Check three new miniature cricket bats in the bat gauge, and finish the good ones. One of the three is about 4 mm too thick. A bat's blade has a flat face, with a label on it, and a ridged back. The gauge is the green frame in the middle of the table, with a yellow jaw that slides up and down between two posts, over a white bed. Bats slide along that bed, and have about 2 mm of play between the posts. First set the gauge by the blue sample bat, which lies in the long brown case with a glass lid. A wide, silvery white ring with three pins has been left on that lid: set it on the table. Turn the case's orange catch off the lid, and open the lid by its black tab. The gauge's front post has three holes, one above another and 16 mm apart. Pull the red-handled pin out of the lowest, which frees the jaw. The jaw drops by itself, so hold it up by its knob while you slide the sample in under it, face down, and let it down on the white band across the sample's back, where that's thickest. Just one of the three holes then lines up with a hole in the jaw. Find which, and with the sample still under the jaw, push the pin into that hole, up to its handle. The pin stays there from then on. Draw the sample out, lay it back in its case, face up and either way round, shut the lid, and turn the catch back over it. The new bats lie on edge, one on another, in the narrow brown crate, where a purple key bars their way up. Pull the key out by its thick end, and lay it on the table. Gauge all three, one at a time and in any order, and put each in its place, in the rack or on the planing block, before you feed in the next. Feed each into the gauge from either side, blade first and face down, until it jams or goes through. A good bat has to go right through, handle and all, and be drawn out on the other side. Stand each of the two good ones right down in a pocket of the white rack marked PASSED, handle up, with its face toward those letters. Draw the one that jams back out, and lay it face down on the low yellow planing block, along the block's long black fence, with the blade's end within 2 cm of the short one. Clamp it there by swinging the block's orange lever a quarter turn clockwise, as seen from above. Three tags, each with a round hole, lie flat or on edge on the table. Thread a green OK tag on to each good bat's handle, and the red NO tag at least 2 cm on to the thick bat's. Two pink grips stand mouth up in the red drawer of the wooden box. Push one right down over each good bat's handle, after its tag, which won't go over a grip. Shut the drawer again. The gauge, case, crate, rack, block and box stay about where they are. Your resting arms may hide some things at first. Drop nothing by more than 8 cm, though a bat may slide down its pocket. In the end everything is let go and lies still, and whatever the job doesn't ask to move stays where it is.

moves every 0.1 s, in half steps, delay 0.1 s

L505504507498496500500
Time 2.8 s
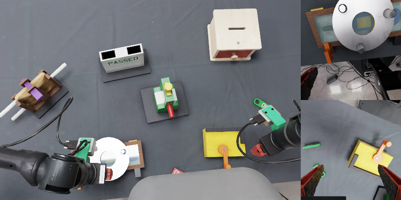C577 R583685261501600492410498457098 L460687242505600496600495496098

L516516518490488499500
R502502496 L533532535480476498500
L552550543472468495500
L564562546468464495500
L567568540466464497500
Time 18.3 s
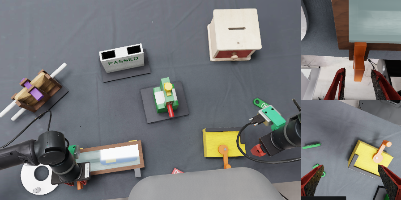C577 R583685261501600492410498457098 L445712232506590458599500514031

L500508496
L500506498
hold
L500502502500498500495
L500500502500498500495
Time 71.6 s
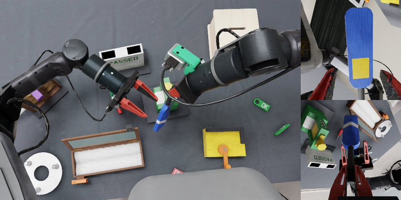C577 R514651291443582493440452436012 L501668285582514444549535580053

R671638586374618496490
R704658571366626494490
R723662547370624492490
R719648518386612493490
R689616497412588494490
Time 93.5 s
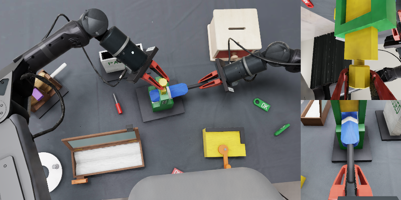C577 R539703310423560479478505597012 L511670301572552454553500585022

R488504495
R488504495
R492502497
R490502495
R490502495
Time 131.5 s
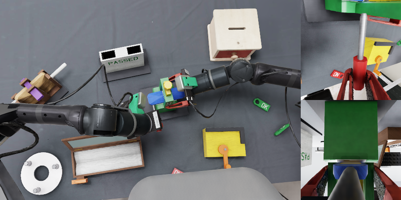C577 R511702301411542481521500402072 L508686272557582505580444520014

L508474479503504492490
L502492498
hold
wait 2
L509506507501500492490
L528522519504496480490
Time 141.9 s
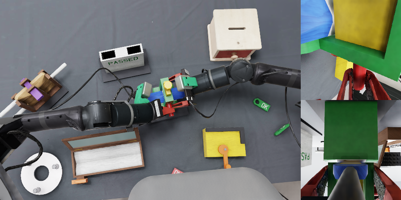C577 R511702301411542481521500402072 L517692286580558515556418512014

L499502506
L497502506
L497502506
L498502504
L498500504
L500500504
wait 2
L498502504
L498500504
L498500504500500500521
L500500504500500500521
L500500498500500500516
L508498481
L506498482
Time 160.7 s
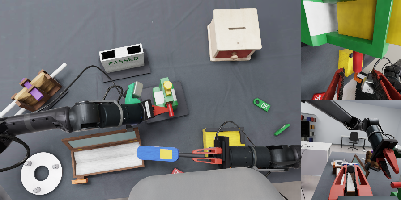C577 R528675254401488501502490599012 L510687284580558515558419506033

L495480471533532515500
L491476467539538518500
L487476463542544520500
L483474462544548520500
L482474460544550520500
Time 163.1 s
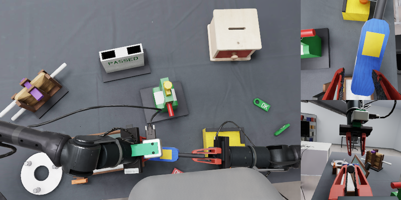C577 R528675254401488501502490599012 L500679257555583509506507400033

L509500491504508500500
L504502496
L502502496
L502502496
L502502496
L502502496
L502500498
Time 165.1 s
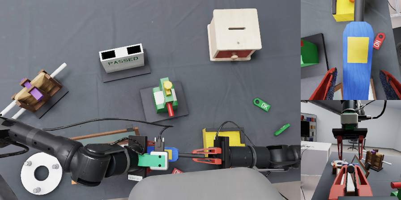C577 R528675254401488501502490599012 L503682254554584508497512401052

L504508502
L504508502
L504508502
L504506504
L504506504
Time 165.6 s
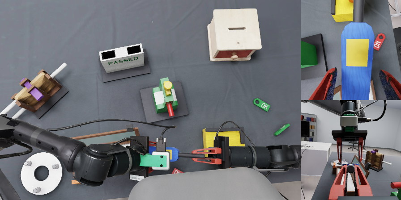C577 R528675254401488501502490599012 L504683254554584508497511401052

L504506504
L502504502
L502504502
L502506504
L504506504
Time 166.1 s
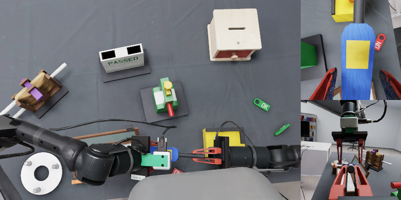C577 R528675254401488501502490599012 L505684254554584508497511401052

L504506504
L502504502
L502504502
L502506504
L502506502
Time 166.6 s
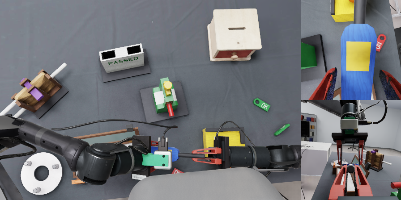C577 R528675254401488501502490599012 L506685254554584508498511401052

L502504502
hold
L500502504500500498460
L500502504500500500460
L500502502498498500463
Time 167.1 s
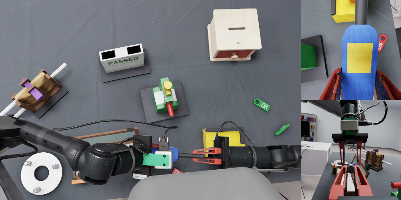C577 R528675254401488501502490599012 L506685255554584509497512401038

L500500502498498500464
L498502502498498500464
hold
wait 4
R500500500502500500516
R500500500502500500516
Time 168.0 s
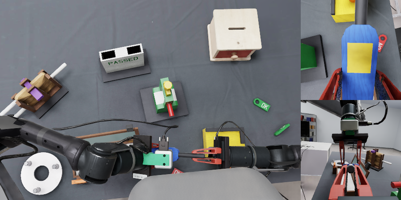C577 R528675254401488501502490599013 L506686255554584508498511401038

R500500500500500500513
hold
hold
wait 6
R510502503
R534506505
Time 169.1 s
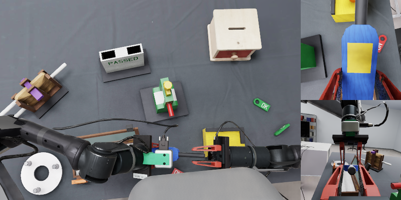C577 R528675254401487500502490599027 L506686255554584508498511401038

R552510503
R550516503
R528514503
R510508503
R502504500
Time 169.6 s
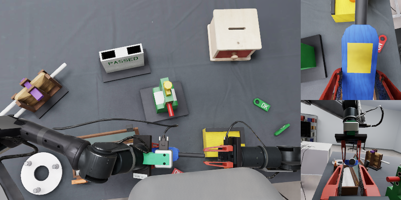C577 R536676254401487500502489599027 L506686255554584508498511401038

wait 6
L481512506500496504490
L434546520499488516490
L365592522493480530490
L309624504486472543490
L280630472479470550490
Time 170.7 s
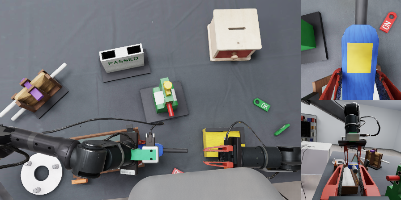C577 R536676254401487500502489599027 L491696258542590510502510401038

L296608445476476546490
L356570447479484530490
L431532469489490513490
L479510488496496504490
L496502496
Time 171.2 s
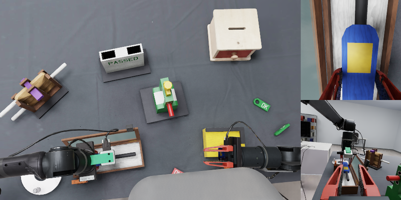C577 R536676254401487500502489599027 L457714250515599502514500401038

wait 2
L502512500
L504524500
L506530499
L508526497
L508518497
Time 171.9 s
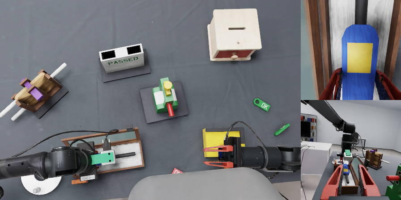C577 R536676254401487500502489599027 L456718250515599502514499401038

L504514498
L504510500
L502508500
L502506500
L502506500
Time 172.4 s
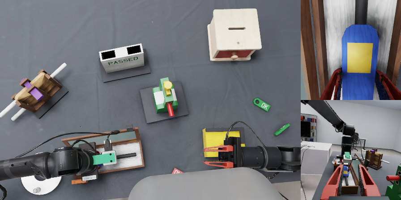C577 R536676254401487500502489599027 L457721250515599501514499401038

L504504500
hold
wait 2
L502500502500500498514
L502500500500500500512
L498500500500500500511
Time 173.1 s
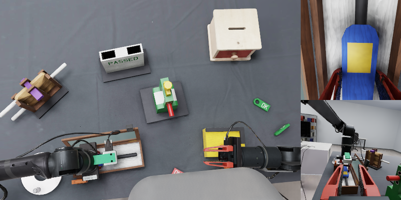C577 R536676254401487500502489599027 L457721250515599501514499401043

hold
hold
hold
L498488500
L498476500
L496468502
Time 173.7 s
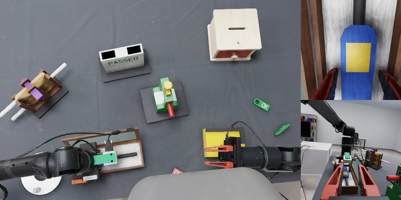C577 R536676254401487500502489599027 L457721250516599501514499401049

L494464503
L489464505
L489466505
L491476505
L493488505
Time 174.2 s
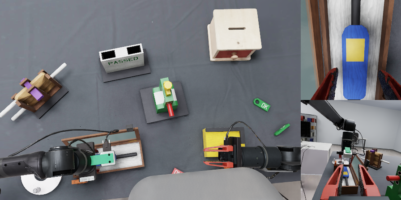C577 R536676254401487500502489599027 L457714250516599500513498401049

L496496504
L498498502
L498498500
L496496500
L498498500
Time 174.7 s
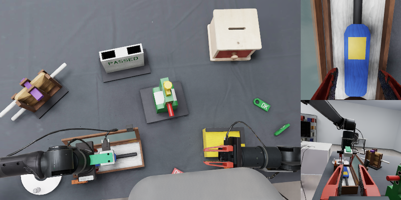C577 R536676254401487500502489599027 L457713250516599501513499401049

hold
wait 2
L524486500500512496500
L579454497501544486500
L636416486504588476500
L662388467507618472500
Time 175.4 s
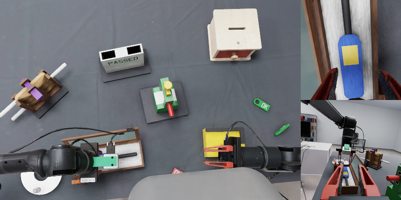C577 R536676254401487500502489599027 L464708248520598496494497400049

L642382445508626479500
L598400437509612487500
L554436455509576495500
L526472482506534499500
L510492497502510498500
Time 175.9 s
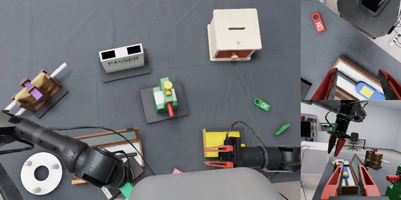C577 R536676254401487500502489599027 L487687236522595480423504437049

L504498498
hold
hold
hold
L502500504500504500500
L503502516502506502500
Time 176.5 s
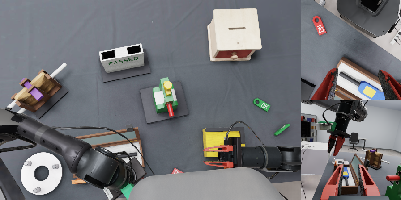C577 R536676254401487500502489599027 L488686236522595479421505439049

L503506536506510503500
L501506556508514505500
L500506568509518507500
L501506578509522507500
L498506582507524507500
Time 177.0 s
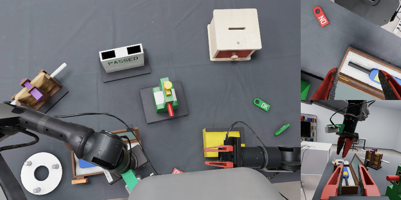C577 R536676254401487500502489599027 L488687247516597482413506451049

L496504586507524507500
L494500584505524509500
L493498578503522508500
L493496572501522506500
L490496561501520506500
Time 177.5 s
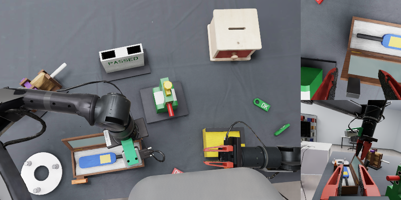C577 R536676254401487500502489599027 L485688266507598483404502473049

L491496551502516504500
L495496538500512502500
L496496524500506502500
L499498510
hold
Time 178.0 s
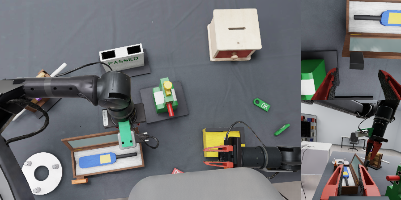C577 R536676254401487500502489599027 L484687276503599483401500484049

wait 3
L500508500500500502495
L502516498500500502495
L502526496498500500493
L503534492498500500495
L501534490
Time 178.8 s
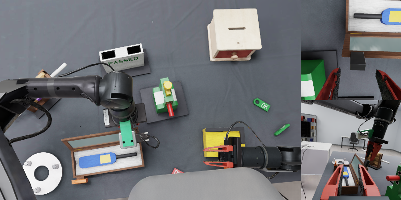C577 R536676254401487500502489599027 L484689276502599484401499485042

L501526490
L501520492
L501516494
L501512494
L500508496
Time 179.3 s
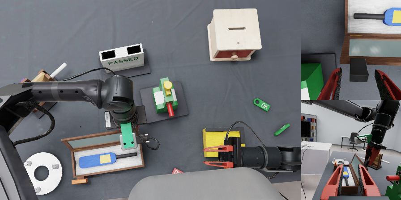C577 R536676254401487500502489599027 L484694276502599483401499485040

L500506498
L500504498500500500495
L500504496500500500495
L500504496500500500490
L498504498498500500490
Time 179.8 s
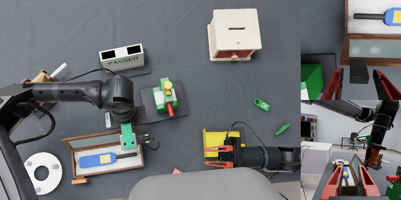C577 R536676254401487500502489599027 L484694275502599483401499485034

L500502498500500500490
L500500500500500500490
L498500500500500500490
L498500500500500500490
L498500500500500500490
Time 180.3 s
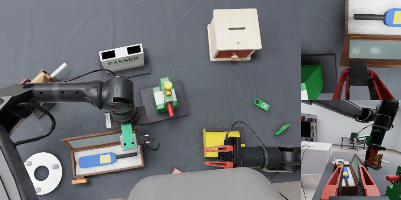C577 R536676254401487500502489599027 L484695275502599483401499484020

L500500500500500500495
L500500498500500500495
L501496488498500500495
L502492480496500500505
L505492470494500497500
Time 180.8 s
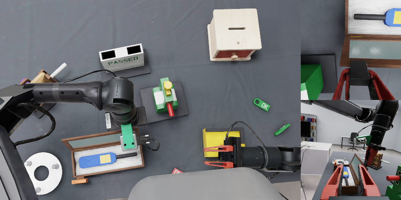C577 R536676254401487500502489599027 L484694275502599484401499484020

L508492461490500497500
L505494468492502499500
L505496468492502499500
L506496460490500499500
L506498454488500499500
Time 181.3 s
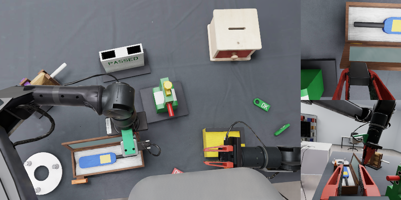C577 R536676254401487500502489599027 L485694271502598482401499484020

L506500454488502499500
L506504452488502499500
L507506450488502497500
L507508450488502497500
L506512454488500499500
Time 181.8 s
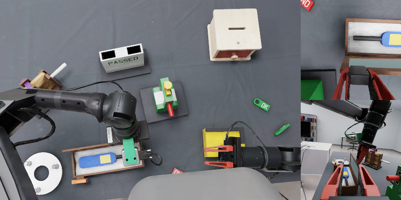C577 R536676254401487500502489599027 L486693264503598478401499484020

L506514456488500499500
L508516459488500499500
L505518462490500499500
L505518464492500499500
L505520466492500499500
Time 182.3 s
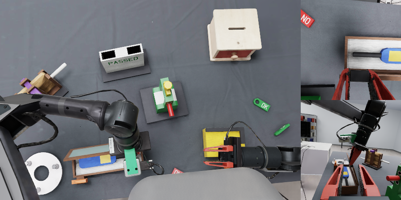C577 R536676254401487500502489599027 L487696255504596472401499484020

L505520468492500499500
L505522470492500499500
L505522472494500499500
L504524474494500499500
L502524476494500499500
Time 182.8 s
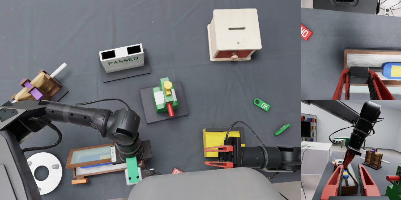C577 R536676254401487500502489599027 L488700249504594467401499485020

L504526478494498499500
L502528480494498499500
L502528480494498499500
L504528480492500499500
L504528480492500499500
